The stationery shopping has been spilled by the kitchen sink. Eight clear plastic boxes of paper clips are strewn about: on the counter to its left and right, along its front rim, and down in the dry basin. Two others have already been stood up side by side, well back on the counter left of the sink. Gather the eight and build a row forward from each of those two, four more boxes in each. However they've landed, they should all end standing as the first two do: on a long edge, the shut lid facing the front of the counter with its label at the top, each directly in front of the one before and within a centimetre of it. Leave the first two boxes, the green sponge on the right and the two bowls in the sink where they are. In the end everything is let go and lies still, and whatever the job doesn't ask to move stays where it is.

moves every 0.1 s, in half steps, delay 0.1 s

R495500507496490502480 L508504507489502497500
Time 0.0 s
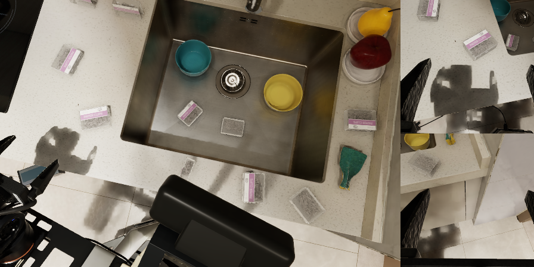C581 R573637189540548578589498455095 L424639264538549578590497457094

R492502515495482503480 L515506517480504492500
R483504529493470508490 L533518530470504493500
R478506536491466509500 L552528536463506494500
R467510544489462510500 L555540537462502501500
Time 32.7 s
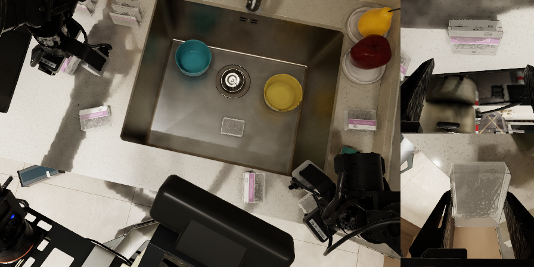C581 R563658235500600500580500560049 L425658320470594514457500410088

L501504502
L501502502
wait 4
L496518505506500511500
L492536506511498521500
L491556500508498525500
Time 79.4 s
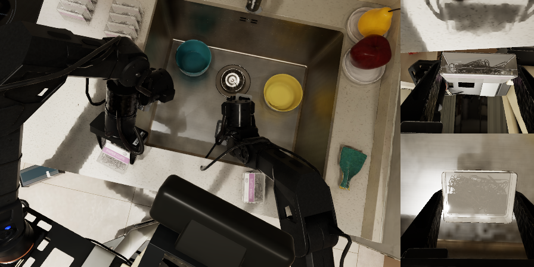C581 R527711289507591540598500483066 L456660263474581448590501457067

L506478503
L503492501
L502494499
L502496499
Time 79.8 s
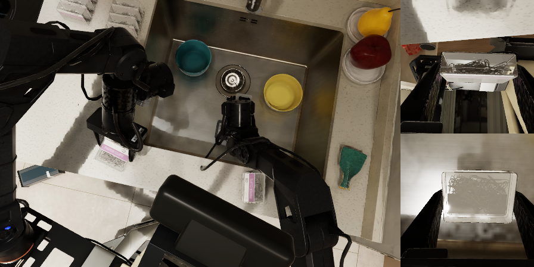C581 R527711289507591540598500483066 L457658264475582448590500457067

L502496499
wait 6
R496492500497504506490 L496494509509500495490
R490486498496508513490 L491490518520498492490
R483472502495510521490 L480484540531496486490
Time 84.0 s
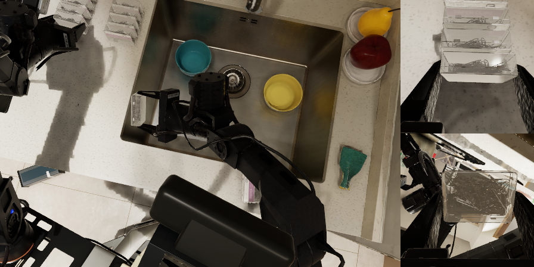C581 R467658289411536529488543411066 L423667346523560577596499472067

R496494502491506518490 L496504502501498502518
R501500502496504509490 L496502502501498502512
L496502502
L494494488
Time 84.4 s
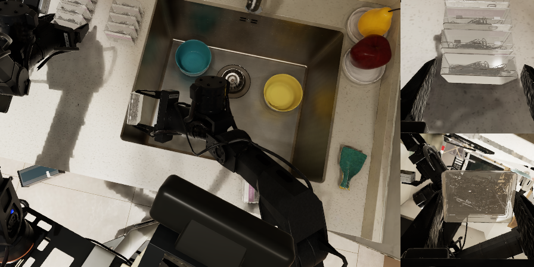C581 R466657289409530530483539409066 L423667346522560577596499473083

L491486473
L488474459
L485462458
L488462463
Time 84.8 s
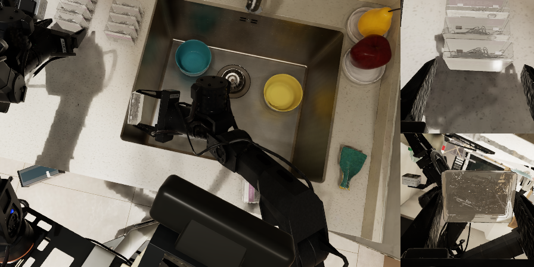C581 R466657289409530530483539409066 L422664340522560577596499473083

L490464472
L493470477
L493474481
L494482483
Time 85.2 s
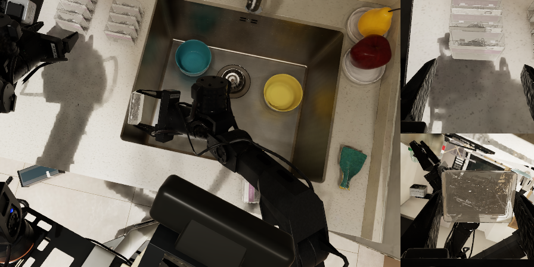C581 R466657289409530530483539409066 L421659336522559578596499473083

L494484485
L494486485
L494486485
L495488487
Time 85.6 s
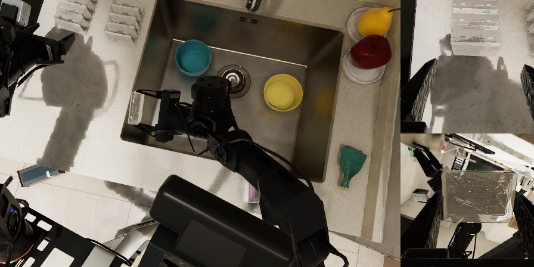C581 R466657289409530530483539409066 L420656333522559578596499473083

L496490488
L496494493
L495498496
L495500496
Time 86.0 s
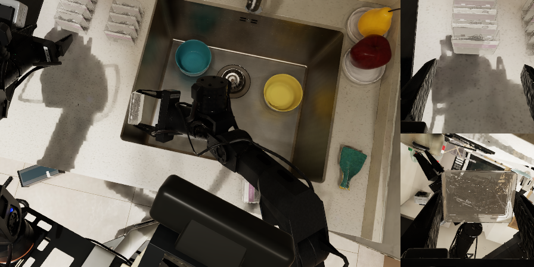C581 R466657289409530530483539409066 L420655332522559578596499473083

L497500495
L498500496
hold
hold
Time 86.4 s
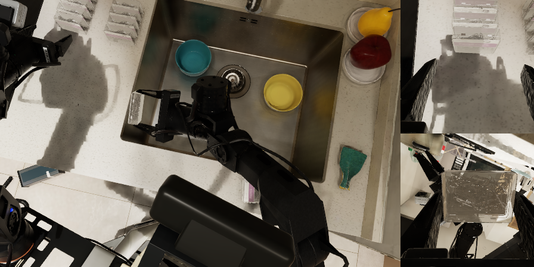C581 R466657289409530530483539409066 L419655332522559578596500473083

hold
L504496491503512501506
L510490484505522504506
L517484468506528508500
L529478456508534507500
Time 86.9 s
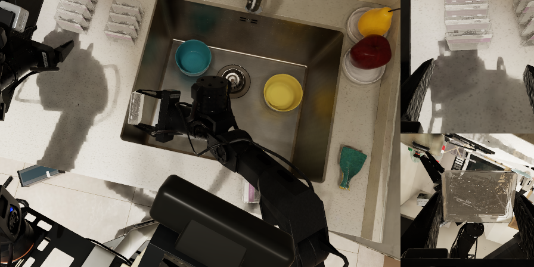C581 R466657289409530530483539409066 L422654328531559575592503460088

L539480449509536504500
L542484447507532505500
L545490443505532506500
L549490443507534505500
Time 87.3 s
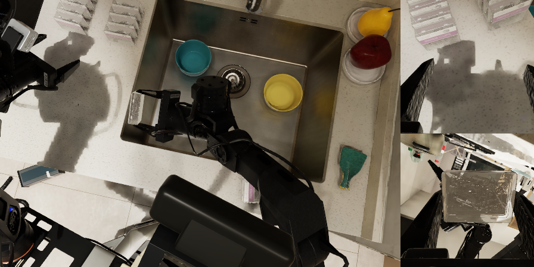C581 R466657289409530530483539409066 L429651318546557568579510439088

L549492443506534503500
L549494443506534503500
L548494444507536505500
L546496445507538505500
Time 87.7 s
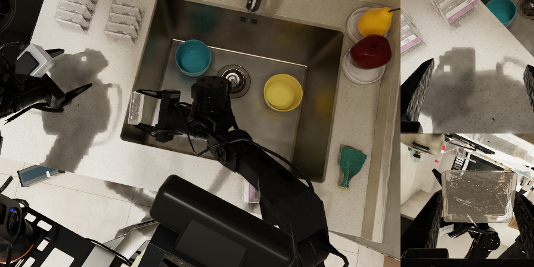C581 R466657289409530530483539409066 L437651308557557559563515424088

L542498451507538505500
L539500457507538505500
L532500466507538505500
L527498470509538504500
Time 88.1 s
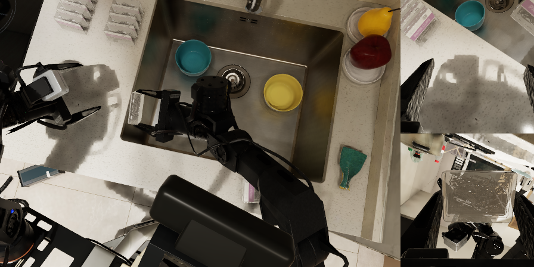C581 R466657289409530530483539409066 L445651297570557542536523410088

L523496479511538503500
L520496483509536504500
L517498489509532504500
L516496492508530503500
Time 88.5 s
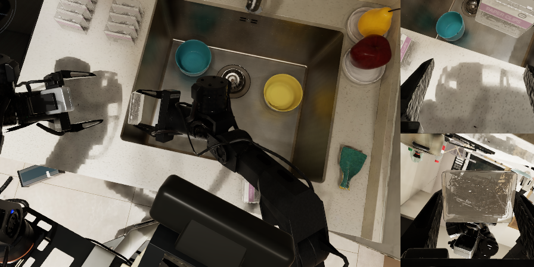C581 R466657289409530530483539409066 L449652292577558527510531405088

L512498496504518500500
L510498497503514501500
L511500490505522502500
L510500493505520502500
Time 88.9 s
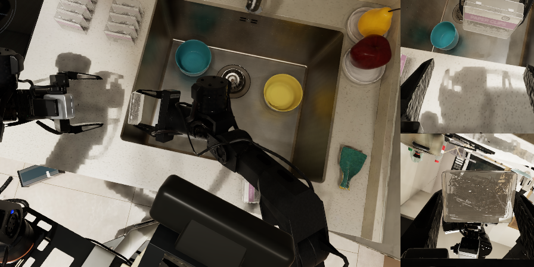C581 R466657289409530530483539409066 L451651290580558518496535406088

L511500494503518501500
L512502492503522501500
L510502497503514501500
L505502502
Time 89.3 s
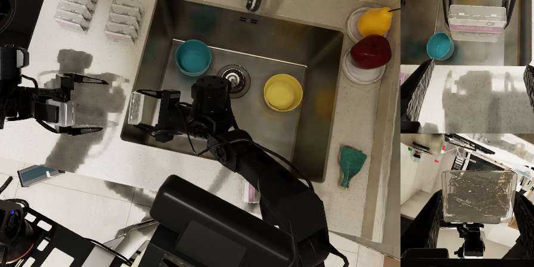C581 R466657289409530530483539409066 L452651288581558511485538409088

hold
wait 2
L521506502
L541508501
L549508495
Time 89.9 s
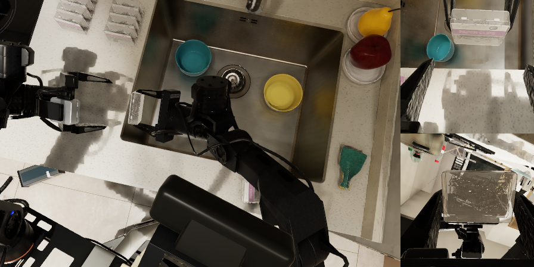C581 R466657289409530530483539409066 L456652290580558511485538409088

L545508490
L536508491
L525506492
L520506494
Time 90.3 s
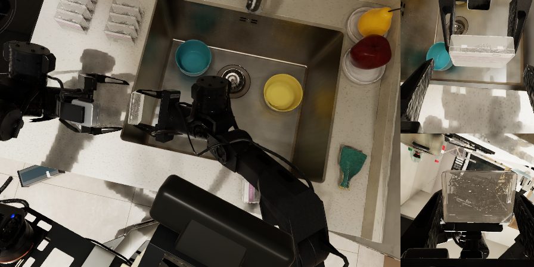C581 R466657289409530530483539409066 L463653288581558510484538409088

L516506496
L516506496
L516506496
L510504497
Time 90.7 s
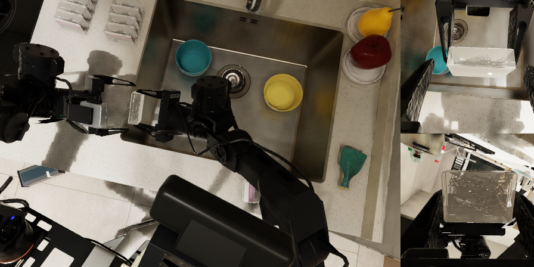C581 R466657289409530530483539409066 L466653288581558510484538409088

L510504497
L512504498
L510504497
L504502498498502501466
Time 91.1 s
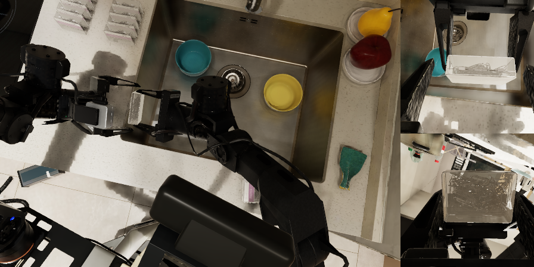C581 R466657289409530530483539409066 L468653288581558510483538409088

L500502500498500501466
L500502500500500500479
L500500500500500500489
L501500502500500500489
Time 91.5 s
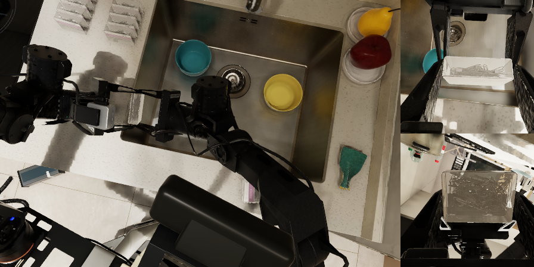C581 R466657289409530530483539409066 L468654287581558509483537409066

L501500502500500500489
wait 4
R499500498500500500524
R499500498500500500524
R502500499500500500516
R504500498
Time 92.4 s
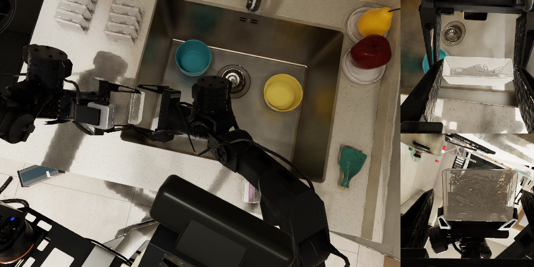C581 R466657289409530530482539409089 L468654287581558509483537409066

R517496494
R529490492
R548486489 L495500512499490498490
R557480489 L491498522496478497490
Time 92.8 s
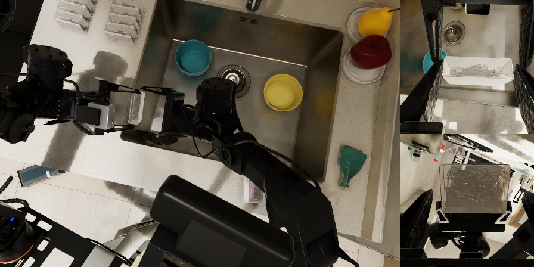C581 R469656287409529529483538409089 L468654288581558510484537408066

R550484488506498490500 L484502531494470497490
R540488491512494480500 L481504532491466496490
R546488485516492474500 L479504538491464496490
R560488480517492471500 L481504537493464495490
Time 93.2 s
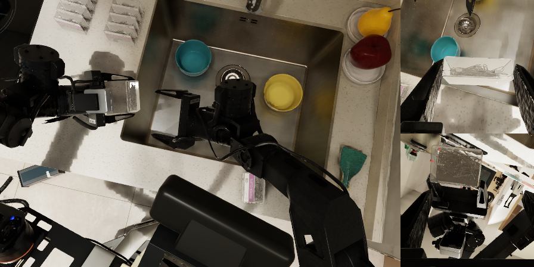C581 R478654284411536528490545411089 L466653295579556524506532406066

R572484479517492471500 L481504537493464495490
R574482478515492472500 L480506535493464495490
R573484476513492473500 L480506535493464495490
R572484474514490475500 L480506535493464495490
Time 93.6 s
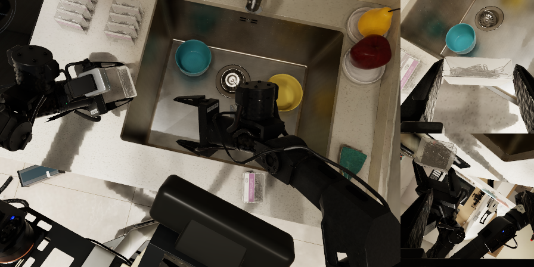C581 R492651279418551527508557418089 L462653304571554544536526410066

R571486472516490474500 L483508536492464493490
R573488471515492472500 L484508535492464493490
R572486470515492472500 L483508533492466493490
R573486471515490472500 L486506534492466493490
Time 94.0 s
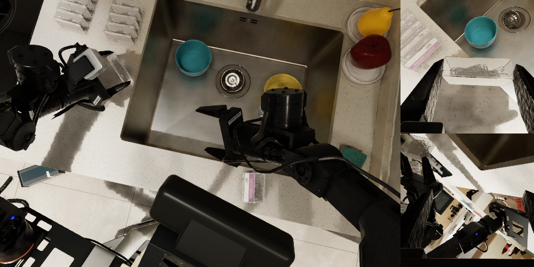C581 R506650274427563528526563427089 L458654312560555559560519422066

R573486471517490471500 L489506535494464492490
R572488474517492471500 L491506534494466492490
R573488471515492472500 L492508533494466492490
R574488473515492472500 L491510534495466494490
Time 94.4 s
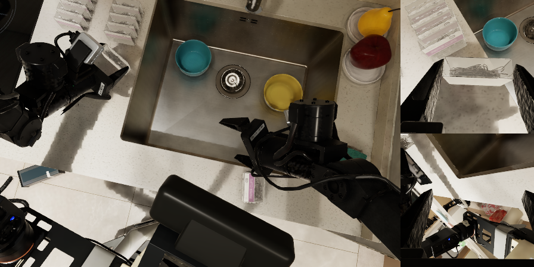C581 R520648268439573531545564438089 L454655319545555571579512440066

R574488473515494472500 L494514532494466492490
R571488472515494472500 L494516532494466492490
R572488470517492471500 L496518531494466492490
R572486470518492470500 L498522530494466492490
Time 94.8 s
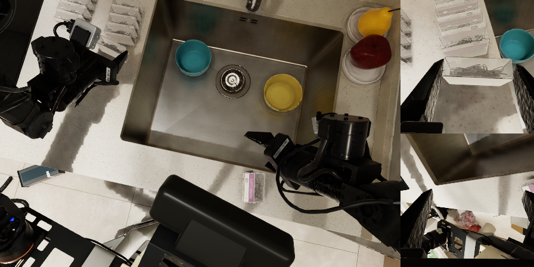C581 R532646264450579535559561447089 L452657326530555578591506460066

R570486470517492468500 L501522524494470492490
R566486471519490468500 L504522516495476494490
R558488472519488468500 L505524513496488497490
R552490475519488468500 L507526514
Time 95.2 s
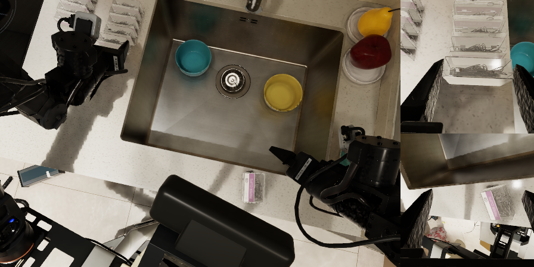C581 R546644258468584544578550462089 L452660331517556581598500480066

R544492480519488468500 L504524512
R538492483520490469500 L502518508
R530494484520488469500 L501510506
R528496485520488469500 L500506504
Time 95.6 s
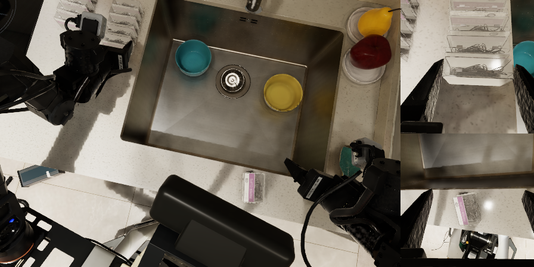C581 R554643255482582554591535477089 L453664332516558580598501480066

R522496486518490470500 L502502504500500500518
R519498488518490470500 L501500502500500500518
R515496490518488470500 L500500500499500498512
R515498490517488468500
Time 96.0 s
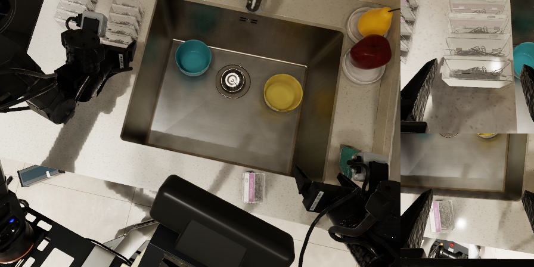C581 R559642253496577564598516488089 L453664333516557580598500480083

R514498488515490472500 L497494486
R512500489513492477500 L494484471
R505500493507496487500 L491470457
R502502495 L491460457
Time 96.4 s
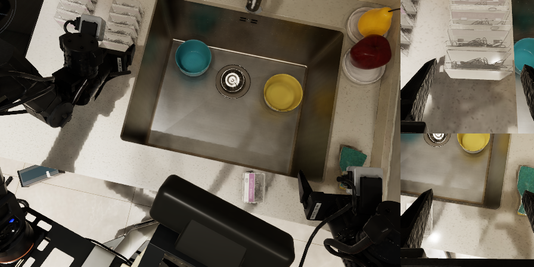C581 R561641252504571571600501494089 L452663328516559579598500480083

L494460463
L496464471
L496470475
L496476479
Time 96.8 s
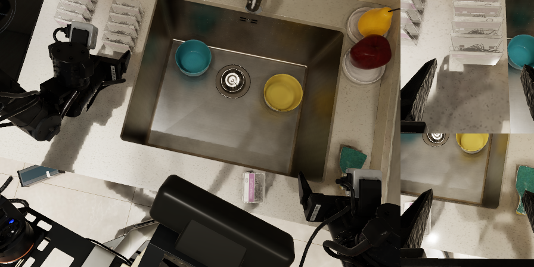C581 R561641252504571571600501494089 L451658323517558580598500480083

L495480482
L496484484
L497484486
L498486488
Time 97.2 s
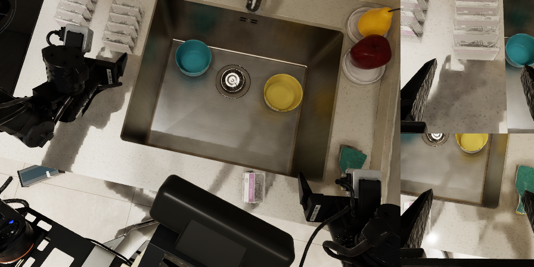C581 R561642252504571571600500494089 L450654320517557580598500480083

L497486486
L498488488
L498492492
L500496496
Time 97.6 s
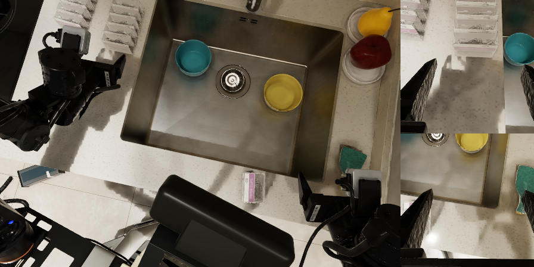C581 R561642252504571571600500494089 L450652319517557580598500480083

hold
hold
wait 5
L505496493494492497511
L511492486486484491511
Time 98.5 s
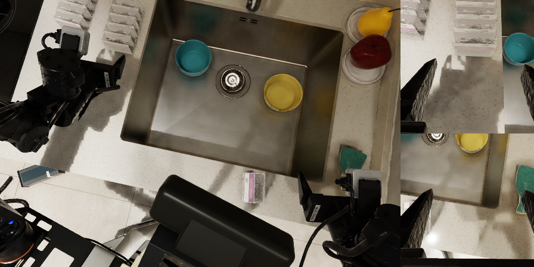C581 R561642252504571571600500494089 L449653317514560579599499483087

L534480474483482484506
L546474463481480481500
L558476455481484481500
L561480453484488481500
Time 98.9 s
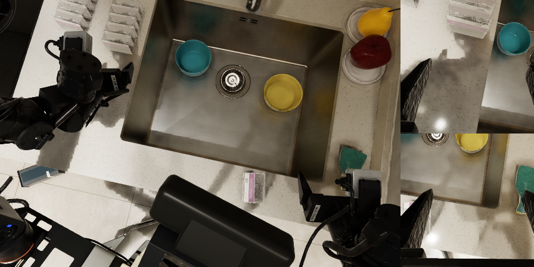C581 R561642252504571571600500494089 L454652311510569572599488498093

L563488452482488482500
L563492452483488484500
L563496452482490487500
L564504449480490488500
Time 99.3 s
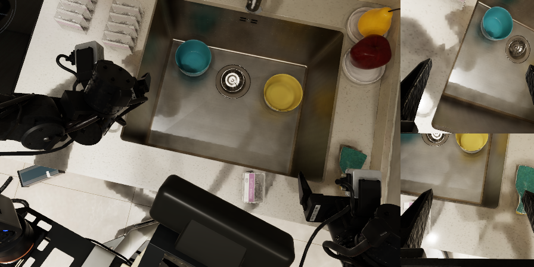C581 R561642252504571571600500494089 L466649299511577563596475514093

L565508451480488488500
L565510451481488490500
L564512449480488492500
L566514448480488492500
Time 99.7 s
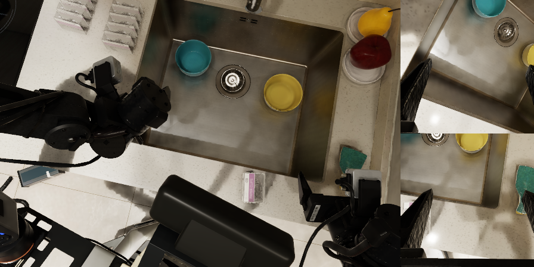C581 R561642252504571571600500494089 L477649290511584554590469529093

L566514448483490493500
L564516449483490493500
L564516449485488492500
L566516448484488490500
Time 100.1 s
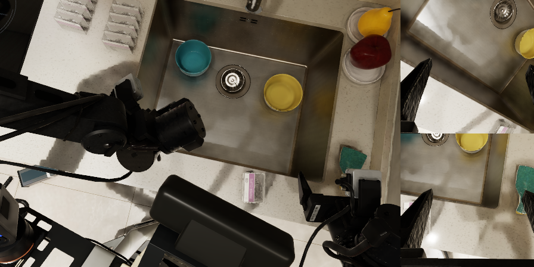C581 R561642252504571571600500494089 L488650281512588545584466543093

L566516445484490490500
L565516446484490490500
L564518445482490491500
L563518443481488490500
